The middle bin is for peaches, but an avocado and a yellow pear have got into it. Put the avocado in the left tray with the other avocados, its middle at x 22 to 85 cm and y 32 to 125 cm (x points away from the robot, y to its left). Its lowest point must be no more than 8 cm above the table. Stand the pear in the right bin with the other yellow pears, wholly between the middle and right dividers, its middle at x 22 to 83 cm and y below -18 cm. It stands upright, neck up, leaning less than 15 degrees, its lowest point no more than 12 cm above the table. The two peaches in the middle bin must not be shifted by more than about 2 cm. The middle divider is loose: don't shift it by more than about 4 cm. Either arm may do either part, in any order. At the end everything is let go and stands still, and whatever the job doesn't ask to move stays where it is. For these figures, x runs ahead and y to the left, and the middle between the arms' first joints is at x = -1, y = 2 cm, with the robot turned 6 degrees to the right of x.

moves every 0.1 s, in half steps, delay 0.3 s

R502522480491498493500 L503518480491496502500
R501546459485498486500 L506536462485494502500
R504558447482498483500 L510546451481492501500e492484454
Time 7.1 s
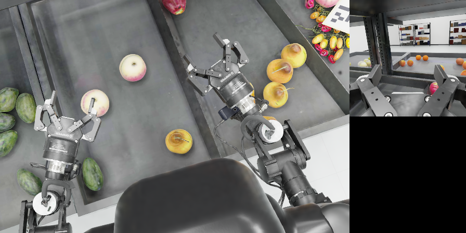C577 R513746353439487578578507562088e575737247 L440756325519495598402491519088e433736202

R503534468488498490500e543488487 L506528471489496501500e477486473
R503532468491498489500e549486495 L509528469489498503500
R500544454486496484500 L507536460484494504500
R501556446482496483500 L510546451481492501500e494482463
R501534467491498489500 L506526471488496499500e483486481
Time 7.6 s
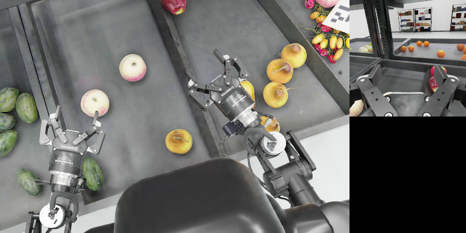C577 R513755345438502578578506562088e580735242 L441763318514506599402491515088e432733196

R503534468491498489500e523490492 L507528469487498503500
R504546457485498486500e528486489 L506536462484494504500
R502556447480496482500 L509548453481492503500
R501532467488498490500 L508526471489494501500e489490487
R500532469490498491500 L508526471490496499500e482490489
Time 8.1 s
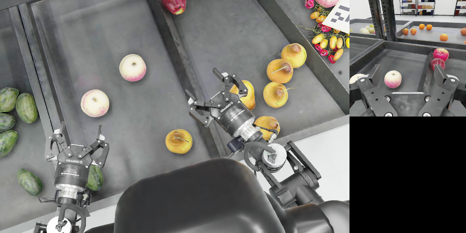C577 R514768334438521575577504563088e586733237 L443773307508521597401490511088e432730190

R501546459485498486500 L508536463485496502500
R502556449482498483500 L507548454481492503500
R502532469491498489500e513494497 L506528471487496501500
R500534469491498489500e512494501 L508528473489496501500e493494494
R501546461485498486500 L506538464485494502500e493494494
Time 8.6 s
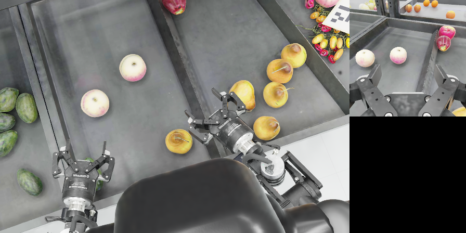C577 R514778325440536571577503564088e589731234 L444782299503532595401490506088e432728185

R499556450482496484500 L509550455481494503500
R500532471490498491500 L504530472487496501500
R499534473490498491500 L508532473487494501500
R500552463483498485500 L507542467485492502500
R500556456482498483500 L509550461483494501500e498500501
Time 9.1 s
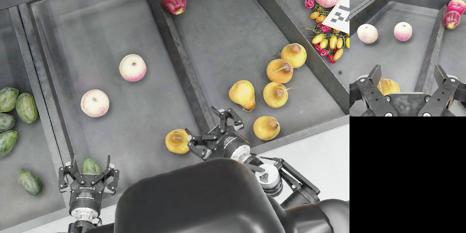C577 R514789316443551564576501565088e590730233 L445790291498544590401489503088e433726183

R499534473490498491500 L505534474487496501500e486500506
R499530481491498493500e501502513 L502528486491498504500
R499534483490500491500e500504516 L501526490491496502500
R499532487493498490500 L503526488491496502500
R499526489493498494500 L502522492494498500500e493506510
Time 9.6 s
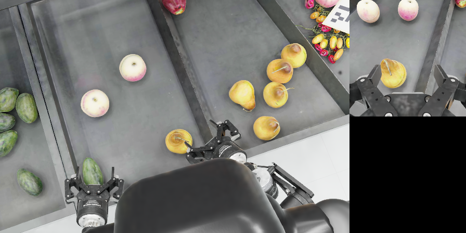C577 R514799308448564557575501566088e588731232 L446800284492554584401488499088e434726183

R498520491495500495500 L502518494494498500500e489506511
R496516493 L499514496
R498514493497498497500 L499512496496500501500
R500514494495498496500e502502515 L499512496
R500514494 L501510498498498501500
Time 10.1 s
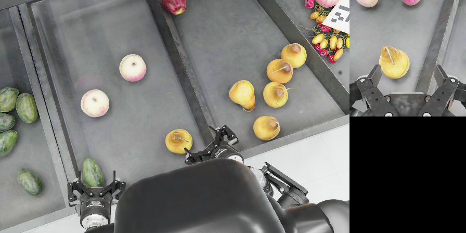C577 R514806305452570553574500567088e587732235 L447805282490560580401487497088e434728185

R501514496497500495500 L501512496496498501500
R501510496 L502508499
hold
hold
hold
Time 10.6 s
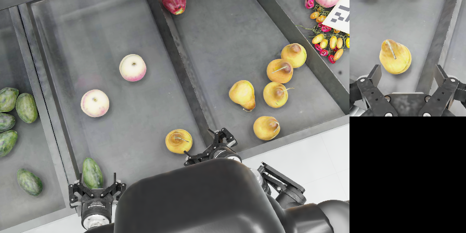C577 R514809303454573550574500567088e586732236 L447808280489562577401486497088e435729186

hold
R486508498499498498500 L494508513487494503500
R474516497495498496500 L491516524472488505500
R467520499495500496500 L489510540470484504500
R468522503495500495500 L489514539470484504500
R472526505495498495500e476512535 L490516537470486504500
R475528508495498496500e479510540 L491520533470486504500
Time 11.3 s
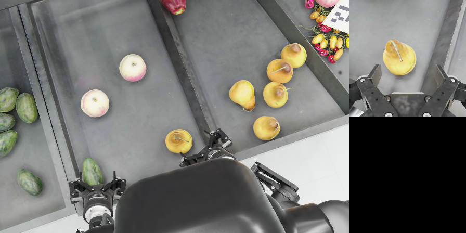C577 R511812303456575548574500568088e583734238 L445812282483573566402483494088e438731190

R480530511495498495500 L488526534478488504500
R480528511495500495500 L490532535482492503500e491516578
R485526510 L486536527491496504500
R487524509e487502532 L488532530
R492522508e491500533 L490536514
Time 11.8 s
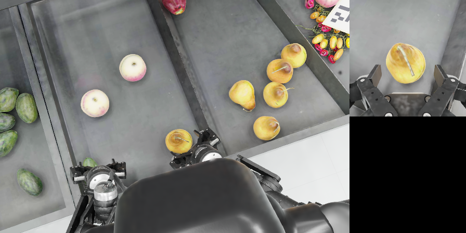C577 R505819304459580544573500568088e576736245 L443819289474587542403477487088e444738206

R495520511 L493534510
R496516507 L501524488
R493512502 L508510477
R495508503 L509506469
R498504501e503498519 L503502482
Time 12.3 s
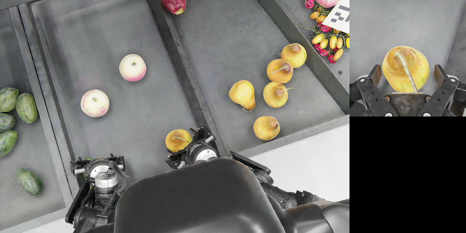C577 R502825307460580544573499568088e572737251 L441828293472587540404476487088e442739216

R496502501e504496522 L502500486
R501504504 L502500486
R501504504 L503500482
R501504502 L501500482e489498489
R498504499 L500500484e489498489
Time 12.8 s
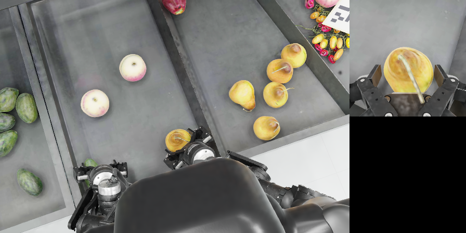C577 R501827307460580544573500568088e571737254 L443828288473588540404476487088e442739213

R498504499 L500500485
Re503496518 L501500490
Re505496518 L500500494
R501500504
hold
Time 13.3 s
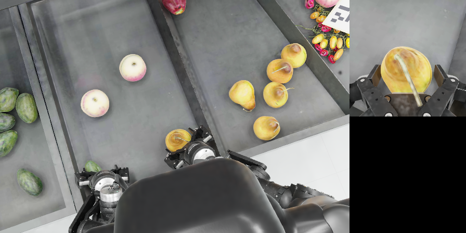C577 R501828307460580544573500568088e570737255 L444829285473588540404476487088e442738211

hold
hold
hold
hold
hold
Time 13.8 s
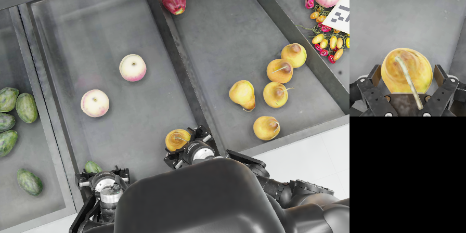C577 R501828307460580544573500568088e571736257 L444829284472587540404476487088e442738210

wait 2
R502500501502500501492 L500500500500500500492
R502500501502500501492 L500500500500500500492
R502502499500500500483 L500500500500500500483
R502500499500500500483 L500500500500500500483
R502500499500500500483 L500500500500500500483
R502502499500500500483 L500500500500500500483
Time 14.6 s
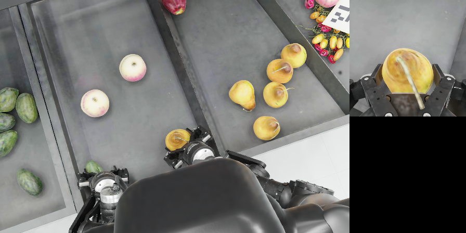C577 R501827307459580544573500568077e571736257 L444828284472587540404475487077e442738210

R502502499500500500492 L500500500500500500483
R502502499498500499492 L500500500500500500483
R502502499498500499492 L500500500500500500483
L500500500500500500492
L500500500500500500492
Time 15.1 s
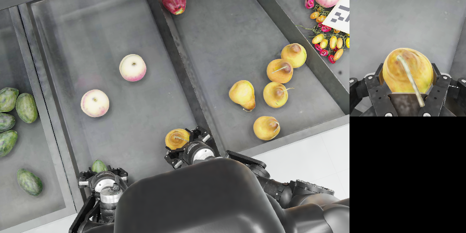C577 R501827307459580544573500568074e571736257 L444828284472587540404475487052e441738210

R502478499 L503470505502504499492
R502452499 L506438510506506500490
R500424508503506503490 L499426512518512503490
R501414511503512503490 L493426510526518503490
R517418513501514504490 L475434508526520503490
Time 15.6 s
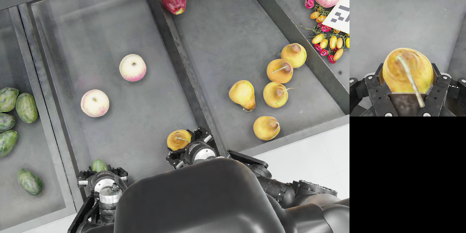C577 R502825307460581543573500568074e573736256 L444824285473587541404476488052e440738208

R529424516501514504490 L464440511528520504490e448470448
R521454514503508503490 L472466505516512502490e474482466
R498480506e511496505 L489494495
R493494502
R492492506
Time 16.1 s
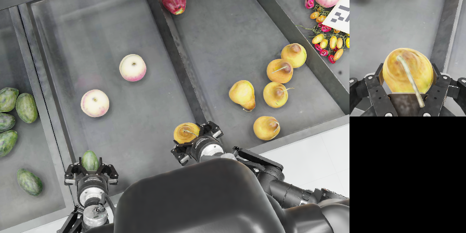C577 R508807309465581547579499561074e582734252 L439807288479574564403475498052e430733197

R495492505
R495492505
R495494505
R497496503
hold
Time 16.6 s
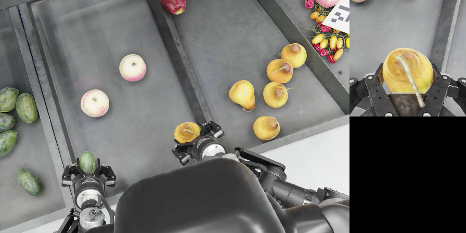C577 R508807309464580547579500561074e583734252 L439807288480575563403475498052e429732196

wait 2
R526490509500506500490 L486492504498504501490
R555482518500510500490 L472486511498510501490
R573482522499512498490 L462480518498510501490
R547490511499508498490 L474486511498506501490
R546488513500508500490 L473486513499506502490
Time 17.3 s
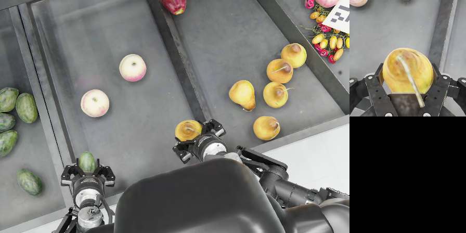C577 R512804311465580549582500558074e586733252 L437806289482575563403475502052e427732196

R558484516500512500490 L470490512498510501490e474492505
R572480524501514498490 L458488517497510503490e466488511
R544488512500508500490 L472492511497506503490
R548490513500508500490 L471492513497508503490
R558486514498510499490 L469494514496510501490
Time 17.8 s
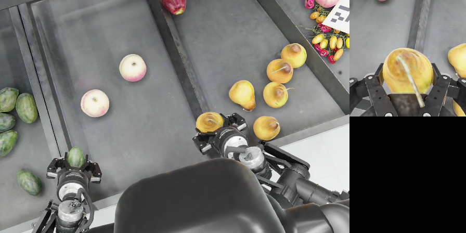C577 R526800316470580552587500550074e594729250 L430804292486578562404475510052e419729198

R573484522501512498490 L456492517497510503490
R546490513500508500490 L470496510499506502490
R549492512500508500490 L470498510498506501490
R560490517500510500490 L467498514496508501490e458478526
R575490523501514498490 L453496518496510505490e452472530
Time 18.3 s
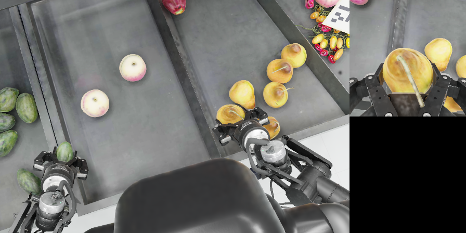C577 R539797320475580554590499543074e601724248 L423802294489579560405474517052e411726202

R546494513500508500490 L470496512499508504490
R546496513500508500490 L472498511498506501490
R562496517498510499490 L468500512496510501490
R579496522499514498490 L456498517495510505490
R552500515501508498490 L470498510497506503490
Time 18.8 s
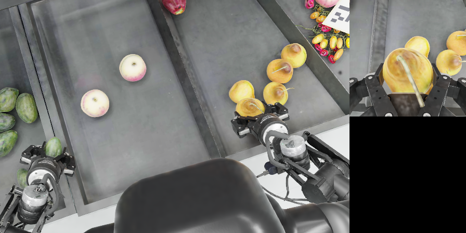C577 R551795324478580556593500536074e606720247 L417802297493581559406474524052e404722206

R551502512501508498490 L472500511498506501490e475478522
R562502517498512499490 L466504511496510501490e472474527
R577502522499514498490 L454500516496510505490
R552500515501508498490 L470500512499506504490
R553502513500508500490 L475506509498506501490
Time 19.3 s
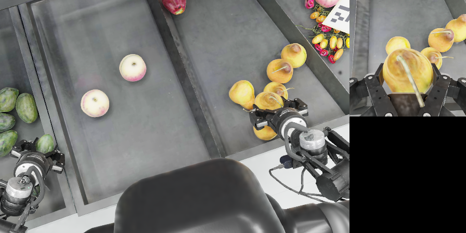C577 R567794329484580558597500526074e610715246 L409803300498583555409475533052e399718211

R562502517500510500490 L468514510496510501490
R579502522499514498490 L458514515495510505490
R550502514498510499490 L470508510497506503490
R550508514501508498490 L478514511499506502490
R559514519500510500490 L478526506497510503490
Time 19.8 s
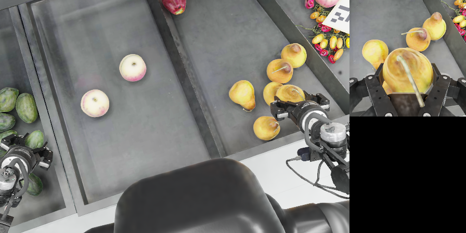C577 R582794334489580559598501517074e613712247 L401805303500585552412475541052e396715217

R577518523501514498490 L477530508495510503490
R547510517501510498490 L485518508498506501490
R537526510500508500490 L490522506498504501490
R540546513499510502490 L493534504496508501490
R551558512498514499490 L493540504496508501490
